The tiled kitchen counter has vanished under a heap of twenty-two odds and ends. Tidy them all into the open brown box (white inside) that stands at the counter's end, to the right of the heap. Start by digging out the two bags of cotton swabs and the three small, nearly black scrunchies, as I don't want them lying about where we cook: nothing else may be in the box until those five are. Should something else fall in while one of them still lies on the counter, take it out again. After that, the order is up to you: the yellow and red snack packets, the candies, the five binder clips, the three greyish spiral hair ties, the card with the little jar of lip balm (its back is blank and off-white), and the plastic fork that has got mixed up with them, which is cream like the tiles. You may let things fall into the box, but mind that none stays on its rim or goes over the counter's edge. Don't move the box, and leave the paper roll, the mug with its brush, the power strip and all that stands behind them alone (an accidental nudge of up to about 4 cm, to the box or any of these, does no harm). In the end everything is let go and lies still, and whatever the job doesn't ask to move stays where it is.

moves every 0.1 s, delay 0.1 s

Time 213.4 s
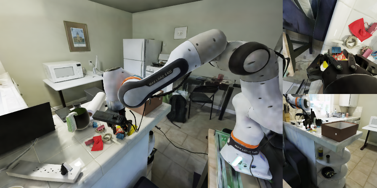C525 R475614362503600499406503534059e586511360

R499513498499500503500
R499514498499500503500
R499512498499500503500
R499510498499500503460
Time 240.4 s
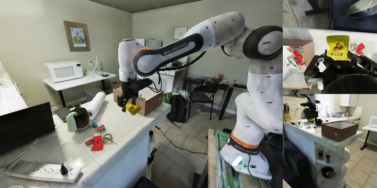C525 R485587384500600501441501419078e603499367

R516469534498493498490
R518477537498493498490
R518481537497493498490
R518483536497493498490
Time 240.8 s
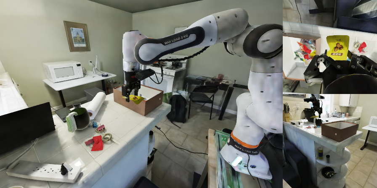C525 R489577397500600502447501415078e606497369

R519486537497492498490
R519488538498492499490
R519490537498492499490
R519491537497492499490
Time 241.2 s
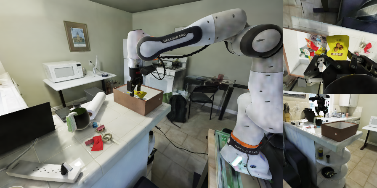C525 R494576411501600502452502412078e608497372

R520493537497492499490
R519493536497493499490
R519494536497493499490
R518496536498493499490
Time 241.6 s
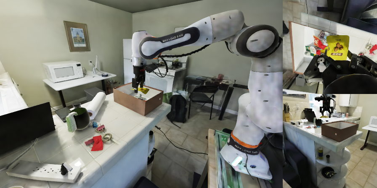C525 R499575424501600501458502409078e609497374

R517498536498493499490
R516500537498493499490
R514503537497493499490
R513505538497493500490
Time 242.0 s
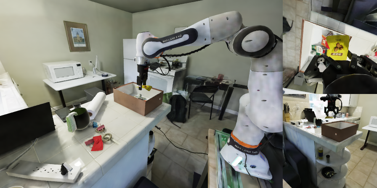C525 R505576437501600502463502407078e610497377

R511507539497493500490
R509507541498493500490
R505506537499494501514
R502505534499495501510
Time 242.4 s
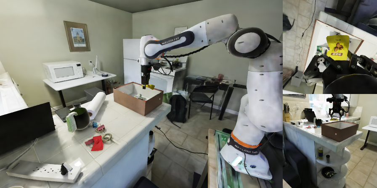C525 R512579449503600500468501405078e609498381

R496500522499496502510
R493495512499497502500
R490492505499498502500
R490491501
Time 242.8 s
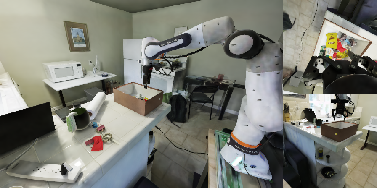C525 R514580455503600500470501404088e608499383

R486493491
R482495480499497501500
R476497467499496501500
R472497459499495501500
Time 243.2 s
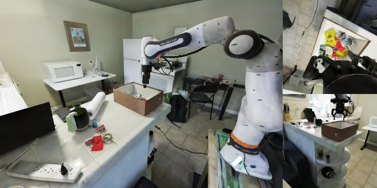C525 R512580453502600500472501404088e608499383

R471497454499496500500
R479497467
R481497468500498500500
R481497467500498500500
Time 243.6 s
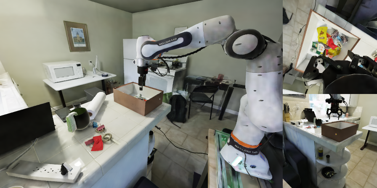C525 R504580442501600500477500403088e606499380

R478498462500498500500
R483497470
R482498469501498500488
R480498468501497500488
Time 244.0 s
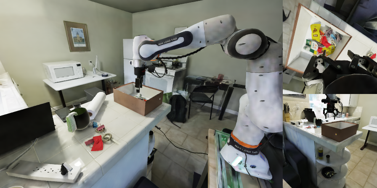C525 R499580432501600499480499402086e605499378

R477499463501497500491
R481499472
R479500471501497500500
R477501470502497500500
